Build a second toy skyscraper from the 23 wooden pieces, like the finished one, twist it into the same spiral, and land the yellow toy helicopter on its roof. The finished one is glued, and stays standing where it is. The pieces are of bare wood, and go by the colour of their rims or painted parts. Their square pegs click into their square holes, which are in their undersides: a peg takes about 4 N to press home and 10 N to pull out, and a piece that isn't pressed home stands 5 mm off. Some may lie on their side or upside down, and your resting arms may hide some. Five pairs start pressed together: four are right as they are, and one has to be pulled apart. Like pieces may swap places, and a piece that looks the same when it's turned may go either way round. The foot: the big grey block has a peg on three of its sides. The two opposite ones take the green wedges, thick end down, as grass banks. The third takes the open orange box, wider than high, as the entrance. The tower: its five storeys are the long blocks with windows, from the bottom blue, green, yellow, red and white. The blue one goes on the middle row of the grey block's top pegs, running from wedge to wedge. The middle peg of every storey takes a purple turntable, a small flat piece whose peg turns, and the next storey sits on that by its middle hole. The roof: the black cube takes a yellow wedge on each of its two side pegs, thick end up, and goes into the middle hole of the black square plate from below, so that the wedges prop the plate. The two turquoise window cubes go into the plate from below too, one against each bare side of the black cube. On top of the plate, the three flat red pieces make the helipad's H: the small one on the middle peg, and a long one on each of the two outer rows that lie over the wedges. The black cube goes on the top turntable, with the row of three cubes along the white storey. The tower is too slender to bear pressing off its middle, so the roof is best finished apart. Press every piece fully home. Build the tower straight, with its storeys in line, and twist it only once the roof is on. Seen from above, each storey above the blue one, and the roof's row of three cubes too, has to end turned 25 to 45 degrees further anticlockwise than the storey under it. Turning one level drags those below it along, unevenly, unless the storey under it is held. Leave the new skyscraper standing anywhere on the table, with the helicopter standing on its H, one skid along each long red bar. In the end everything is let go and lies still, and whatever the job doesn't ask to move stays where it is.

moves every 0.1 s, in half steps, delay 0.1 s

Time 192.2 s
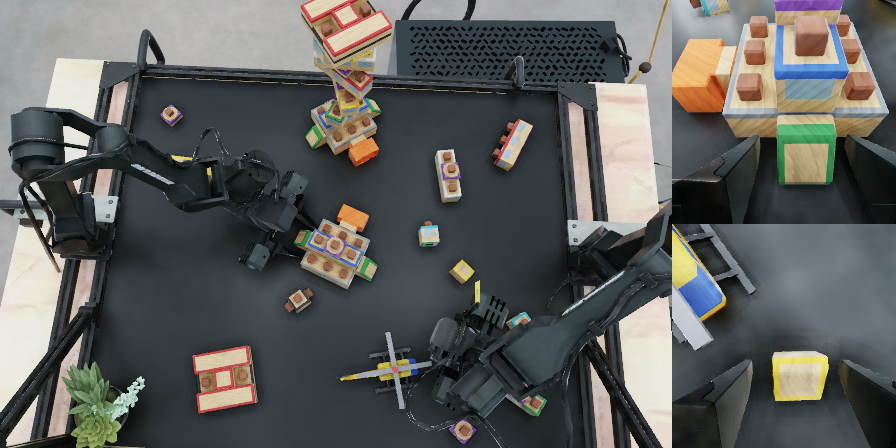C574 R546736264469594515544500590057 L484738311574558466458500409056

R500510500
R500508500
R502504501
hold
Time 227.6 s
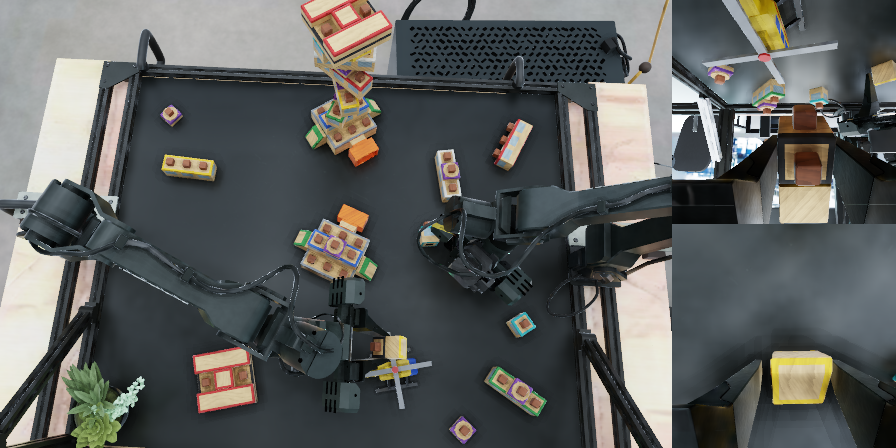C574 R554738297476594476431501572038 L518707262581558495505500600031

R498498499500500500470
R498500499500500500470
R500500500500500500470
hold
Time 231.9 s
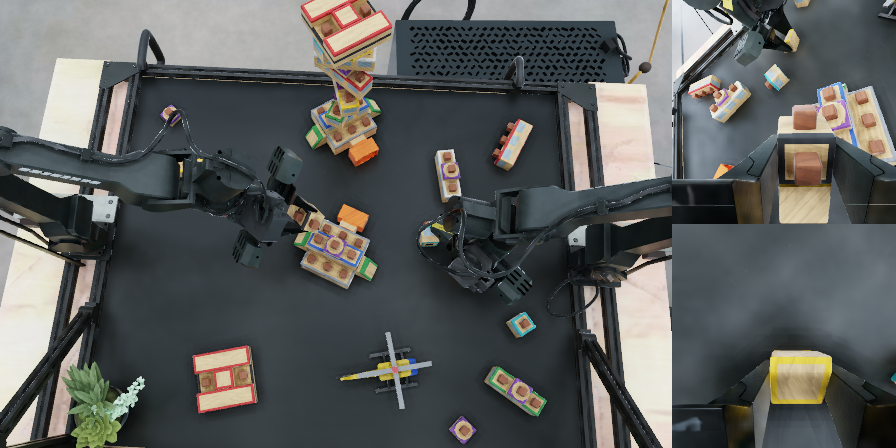C574 R554738297476594476431501573031 L487704312581559495461547421031

L473506518461474500490
L475504518465476501490
L476508512467478502490
L479506511471480501490
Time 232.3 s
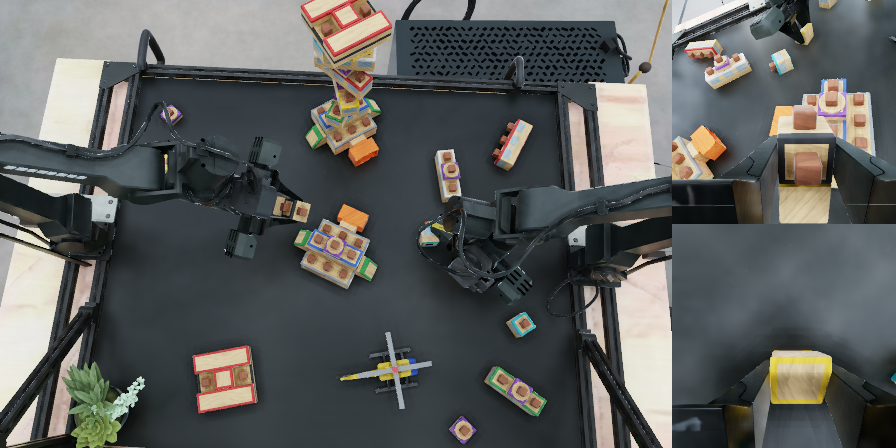C574 R554738297476594476431501573031 L481705316581558496478524406031

L481504510473482499490
L483504510477484500490
L486504507479486501490
L488504505484490500490
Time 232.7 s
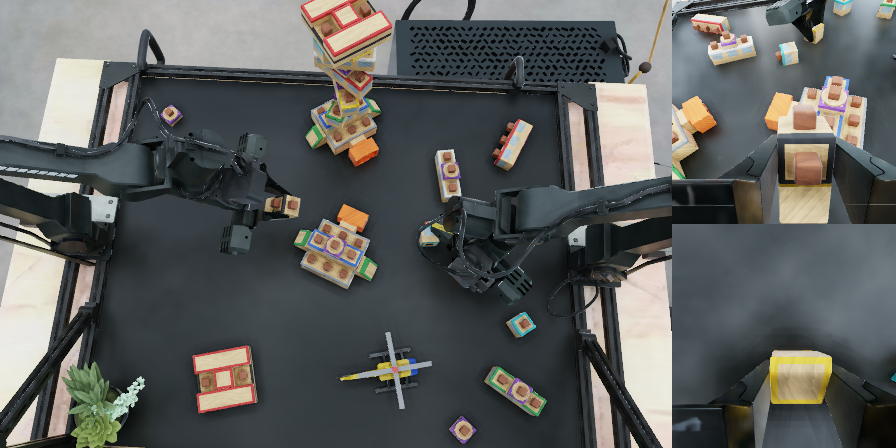C574 R554738297476594476431501573031 L478706318582557496490507401031

L493502504490492499490
L495500503494496500490
hold
hold
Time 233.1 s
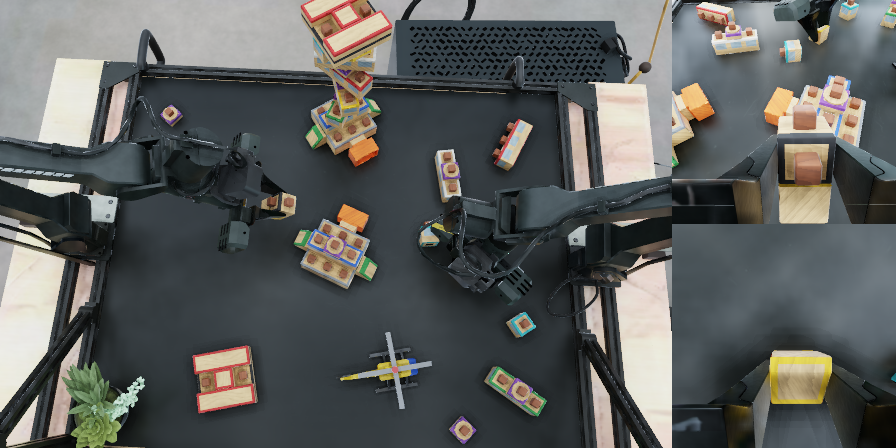C574 R554738297476594476431501573031 L476707319582557496495500400031

hold
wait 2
R500488500
R500476500
R500470500
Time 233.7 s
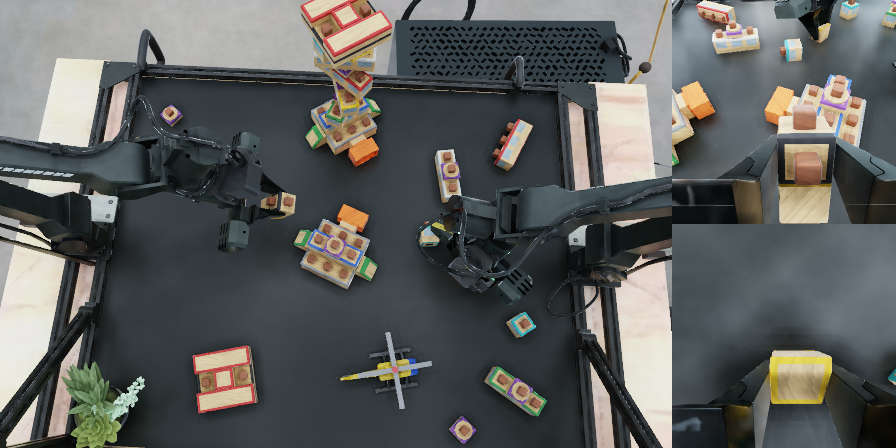C574 R554737297476594476431501573031 L476707319582558496495500400031

R500470500
R498468499
R502470501
R499482502
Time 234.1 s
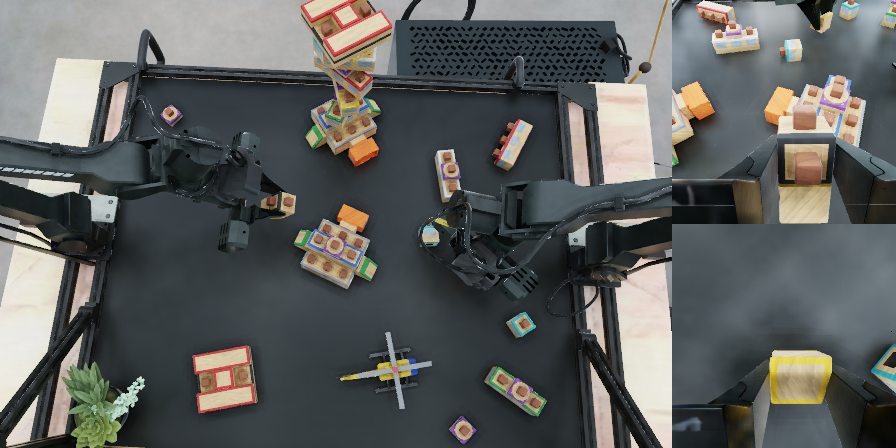C574 R554731297476594476431501573031 L476707319582557496495500400031

R499492502
hold
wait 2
R487496501501504502490
R458484510500514508490
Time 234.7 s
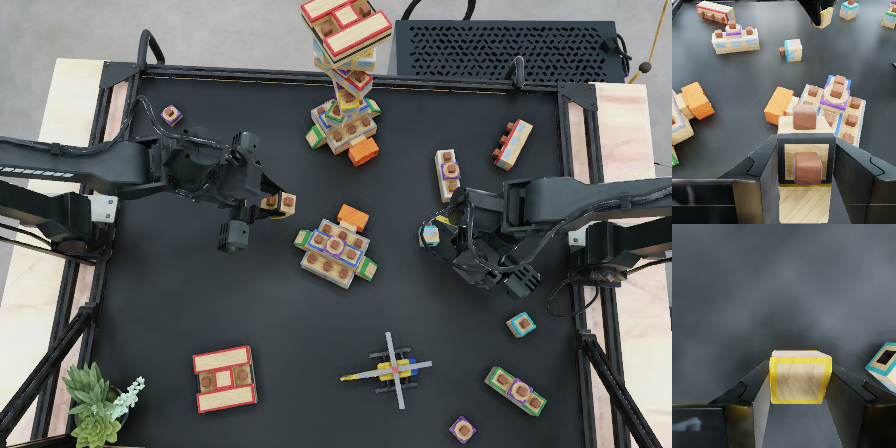C574 R554729297476594476431501573031 L476707319582557496495500400031

R420470521500524516490
R382454533500536525490
R355440541496544530490
R339428545493548535490
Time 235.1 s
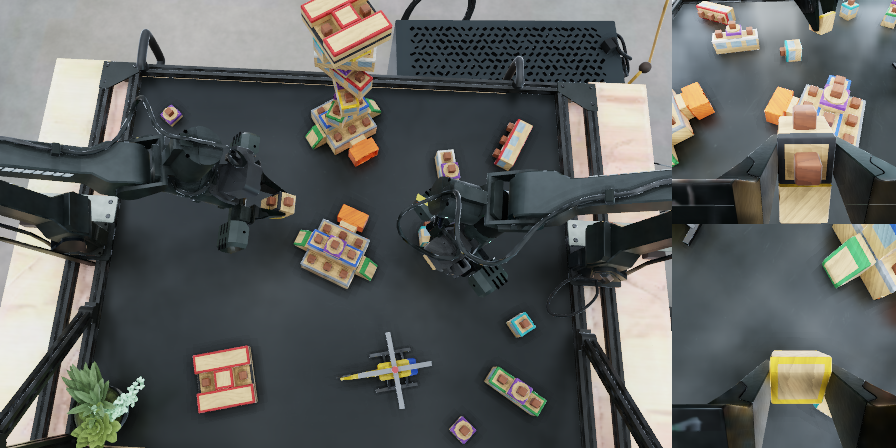C574 R536723302460590483446493584031 L476707319582557496495500400031

R332420549488550538490
R334416550483550541490
R346418551481548541490
R364424545480542538490
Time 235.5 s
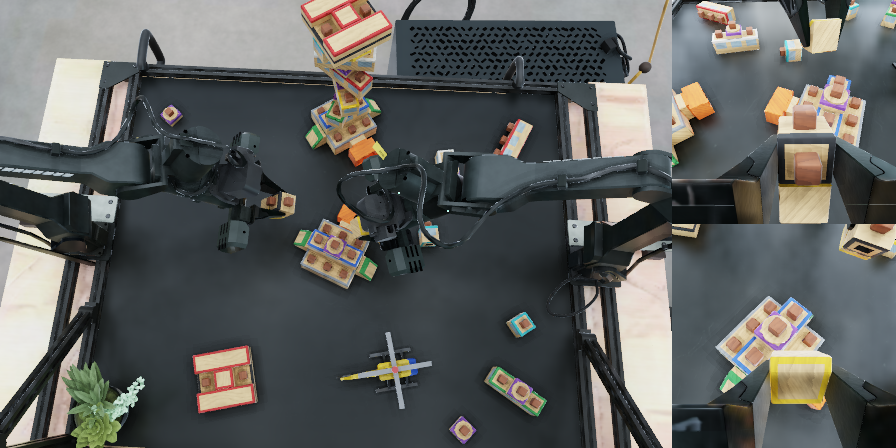C574 R503708311434575495481490598031 L476707319582557496495500400031

R389434539481534534490
R418448530485524527490
R452470517490514516490
R481490508496506507490
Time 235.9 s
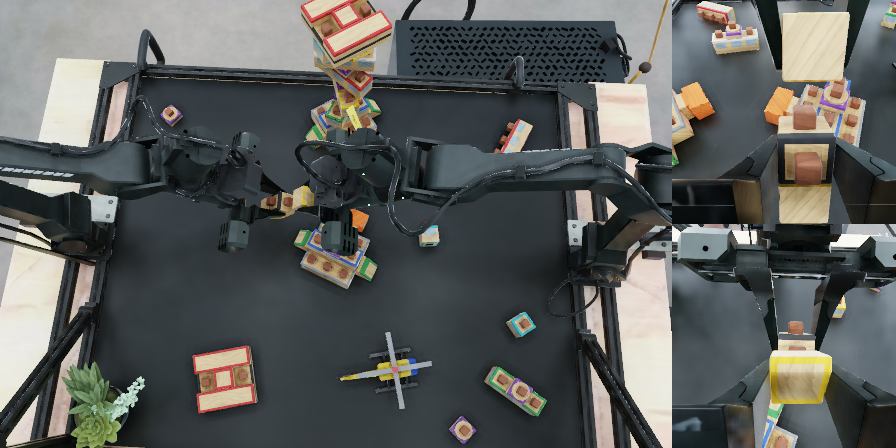C574 R482697318419559504505500600031 L476707319582557496495500400031

hold
hold
hold
hold
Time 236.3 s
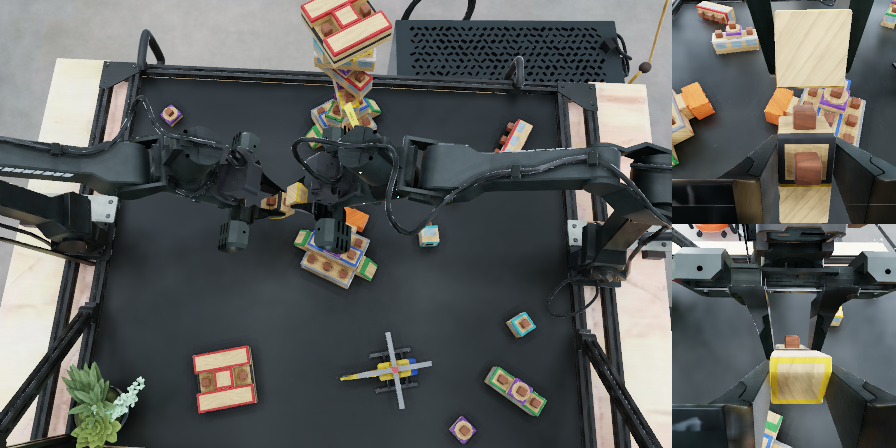C574 R480696319418557504506501600031 L476707319582557496495500400031

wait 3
R498504499
R496508501
R494508500
R494508500
R494506500
R496508501
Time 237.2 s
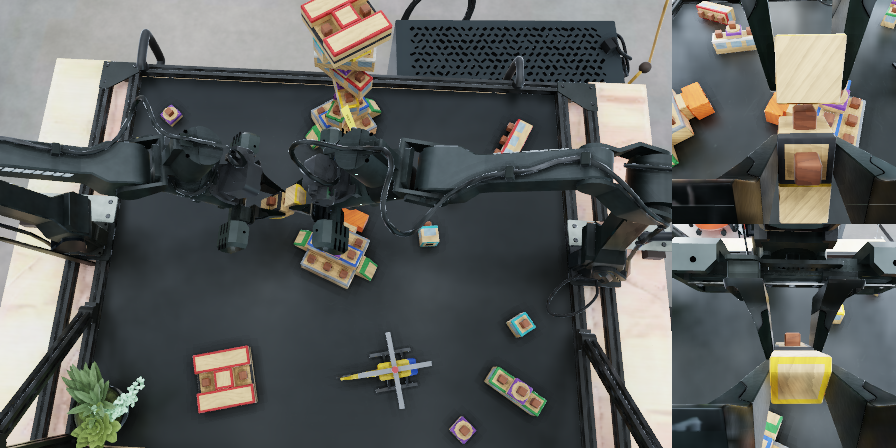C574 R479698319418557504506501600031 L476707319582557496495500400031

R496504499
R498502501
R498504501
R498504501
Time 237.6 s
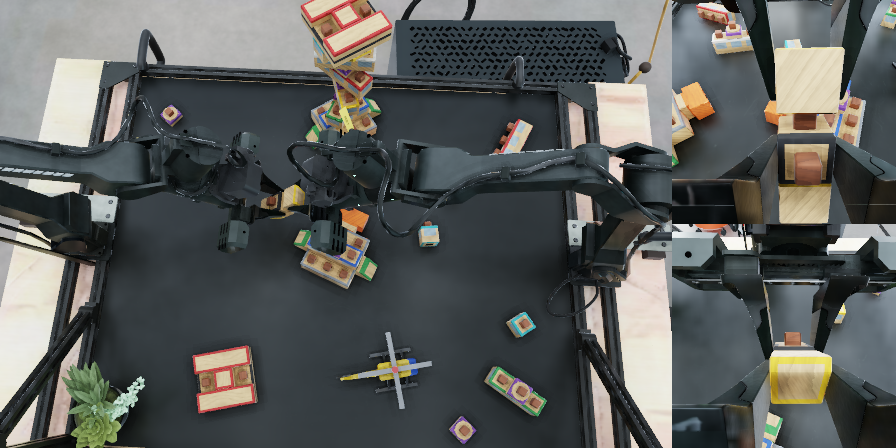C574 R479699319418557504506501600031 L476707319582557496495500400031

R496504501
R496504499
R496506499
R494506500
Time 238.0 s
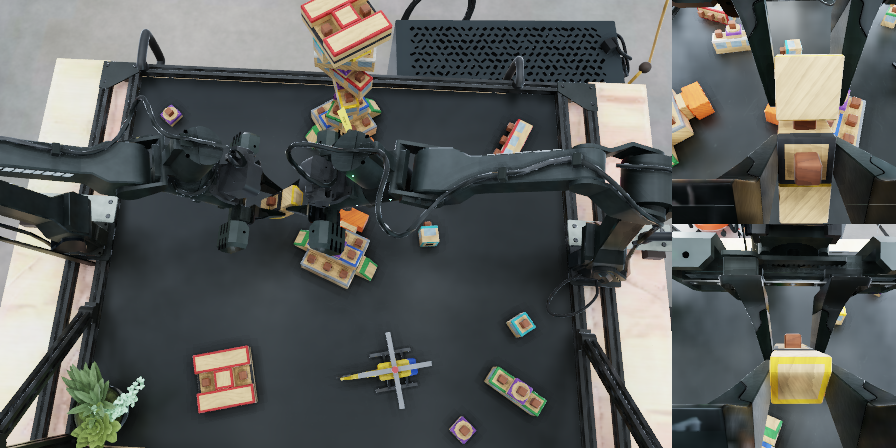C574 R478700319418557504506501600031 L476707319582557496495500400031

R494506500
R496504501
hold
hold
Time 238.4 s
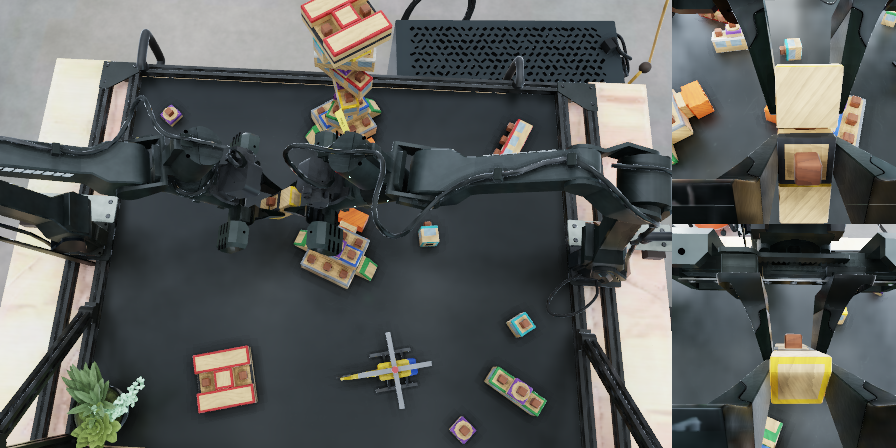C574 R477701319418557504506501600031 L476707319581558496495500400031

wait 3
R498504501
R496506501
R494508500
R496508501
R496508499
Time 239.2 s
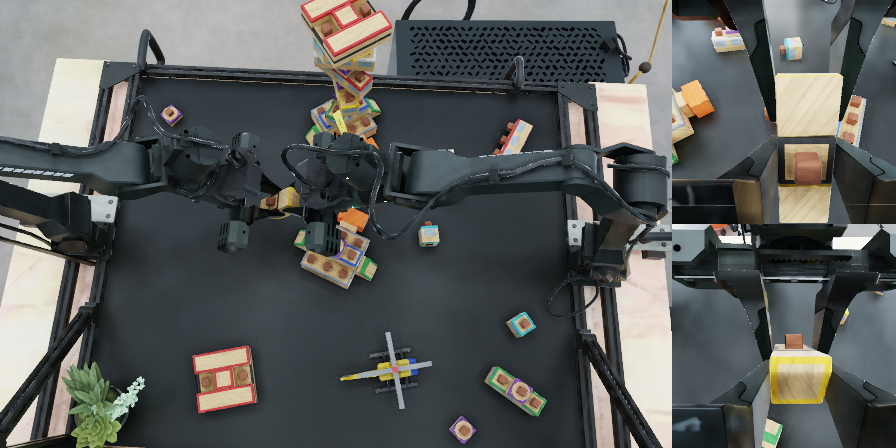C574 R476702319418557504506501600031 L476707319581558496495500400031

R494510500
R494506500
R496506499
L504496499
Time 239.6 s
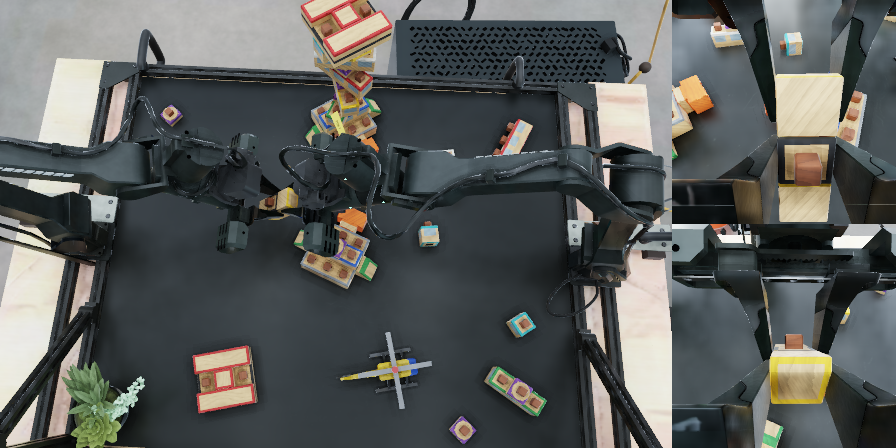C574 R476703319418557504506501600031 L475708319581559496495500400031

R504494501 L504494499
R508486500 L504494499
R507490498 L504494499
R502496499 L502496501
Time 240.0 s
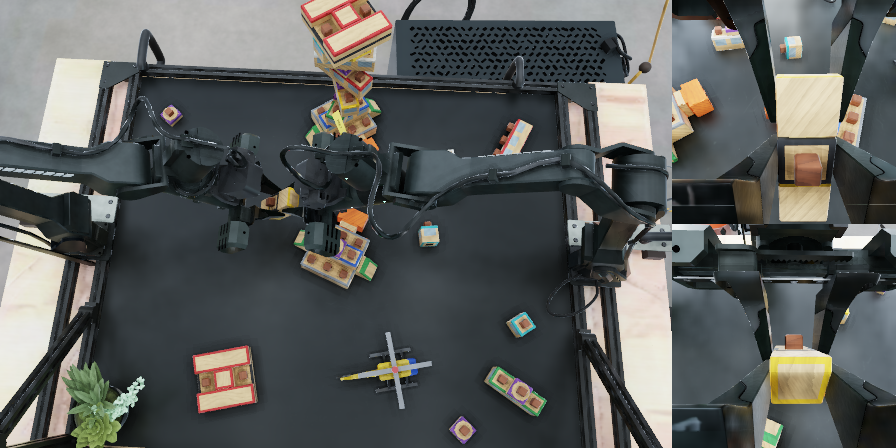C574 R476702319418557504506501600031 L476707319581558496495500400031

hold
hold
R501500502499500502527
R502500501499500502527
R500500500500500500523
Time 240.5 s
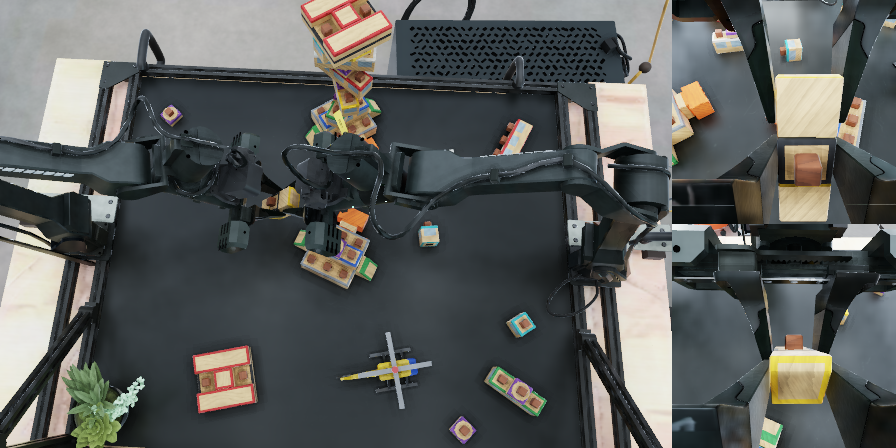C574 R477702319418557504506501600043 L476707319582557496495500400031

R500498500500500500505 L498504501
hold
L498504499
hold
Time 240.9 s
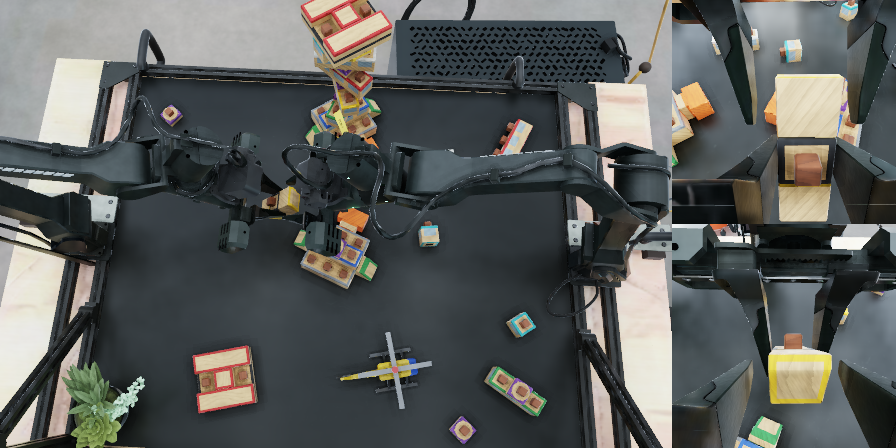C574 R477702319418557504506501600056 L476707319582557496495500400031

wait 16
R506488500
R511480499
R515474500
R515474498
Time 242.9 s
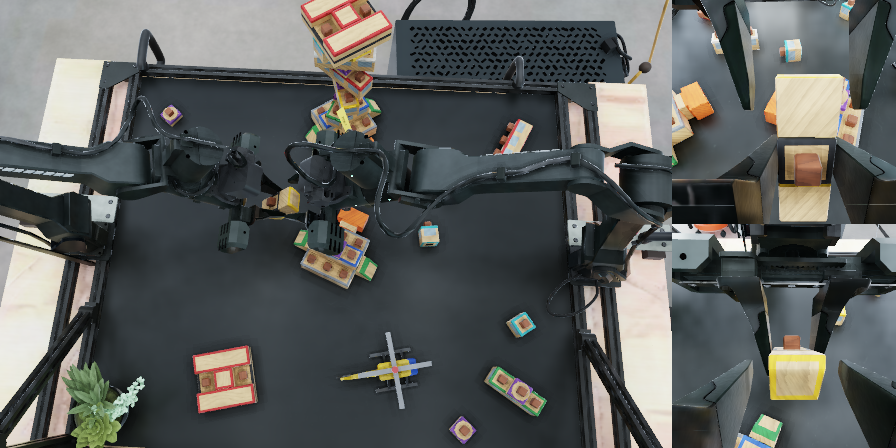C574 R478699319418557505506501600056 L476707319582557496495500400031

R515474498
R515474498
R508484500
R502494501
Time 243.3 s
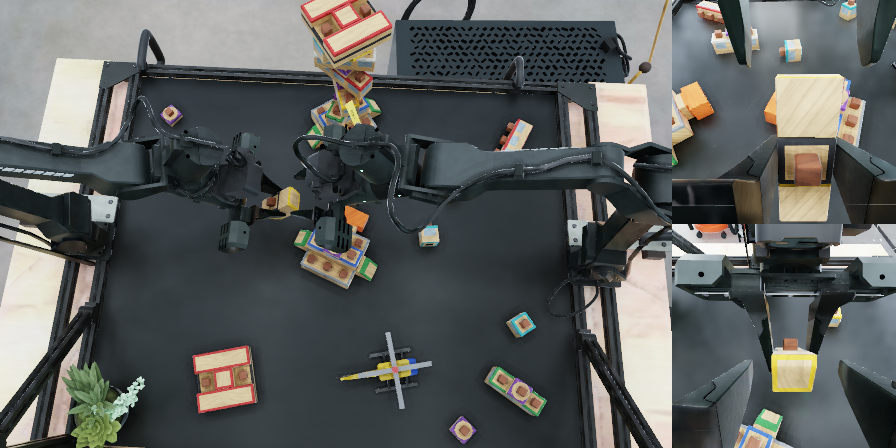C574 R481694319418556505506501600056 L476707319582557496495500400031

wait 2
R502498499
R512490495
R527480491
R542470488499500502500
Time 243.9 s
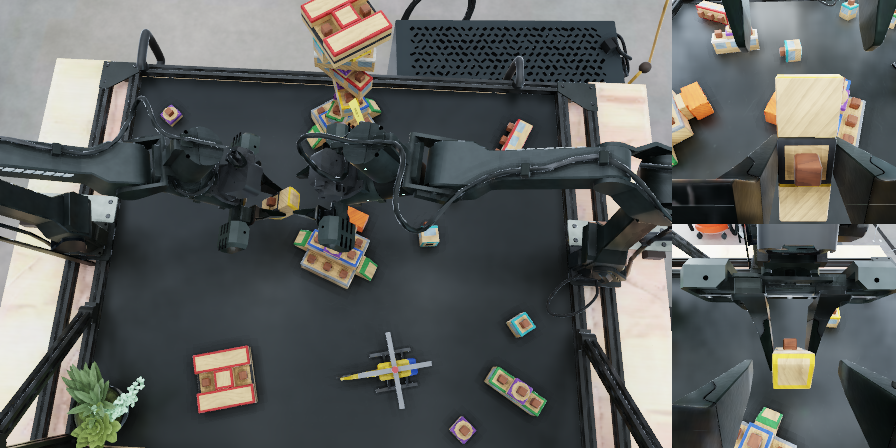C574 R482692319418556504506501600056 L476707319582557496495500400031

R555462485500500506500
R567460482500500506500
R577460481500500506500
R588462479500500506500
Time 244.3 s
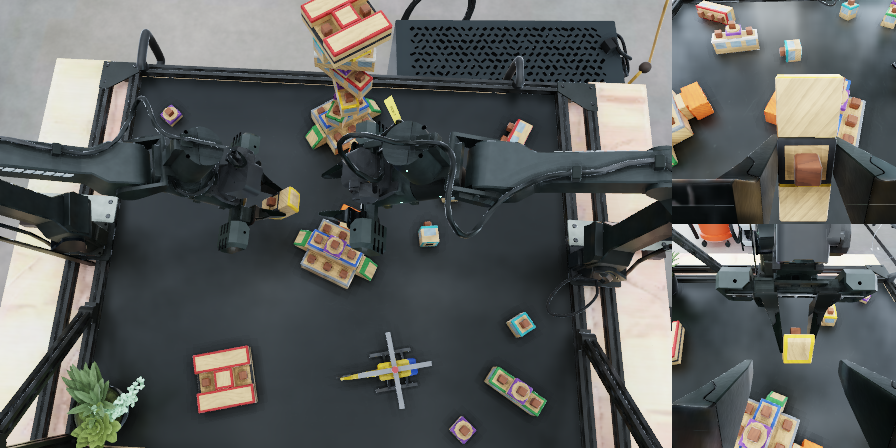C574 R494684315415553504506501600056 L476707319582557496495500400031

R594468479500500506500
R601474477502500509500
R603484477502500509500
R603496479500500508500
